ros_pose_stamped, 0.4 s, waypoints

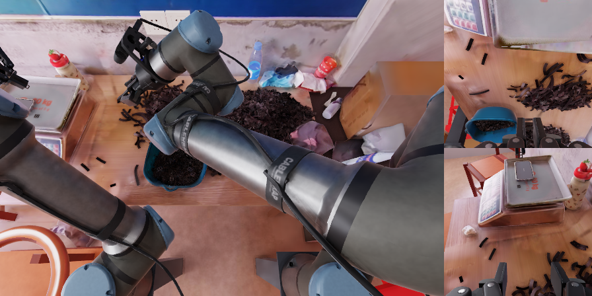R 475 248 298, 11 76 -64, 99 -16 -2, 47. L 520 566 284, -4 -57 -82, 100 -7 0, 11. Camera 81 -13 757, 44 0 -90, 0 -100 0
right_pose: {position: {x: 0.4751, y: 0.2480, z: 0.2976}, orientation: {x: -0.694, y: -0.582, z: -0.317, w: 0.282}}
right_gripper: {position: 0.0474}
left_pose: {position: {x: 0.5204, y: 0.5658, z: 0.2844}, orientation: {x: 0.699, y: 0.648, z: -0.219, w: 0.206}}
left_gripper: {position: 0.0111}

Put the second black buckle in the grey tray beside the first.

right_pose: {position: {x: 0.4550, y: 0.1248, z: 0.3101}, orientation: {x: -0.761, y: -0.544, z: -0.284, w: 0.212}}
right_gripper: {position: 0.0757}
left_pose: {position: {x: 0.5257, y: 0.6168, z: 0.1775}, orientation: {x: 0.701, y: 0.645, z: -0.223, w: 0.207}}
left_gripper: {position: 0.0002}
